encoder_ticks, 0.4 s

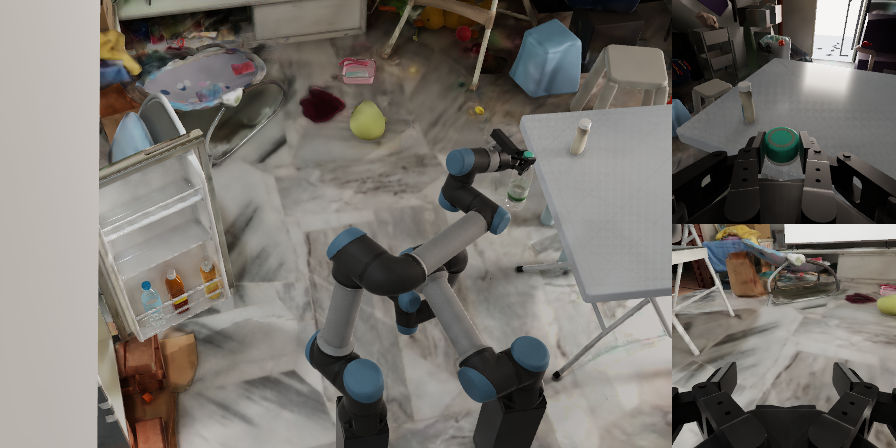R joints -165 -8 90 -245 -80 0, 667 112 325, 86 41 -29, 41 -91 -5, 85. L joints -237 -77 82 -162 -103 7, 475 -335 1007, 30 -87 -38, -95 -32 -2, 30. Camera -1178 539 2800, 64 -11 -76, -17 -98 0
171,1956,3074,-737,1136,2047,85,-652,1175,2978,208,881,2127,30

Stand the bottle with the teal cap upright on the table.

171,1956,3074,-737,1136,2047,85,-797,1282,2840,228,931,2100,0
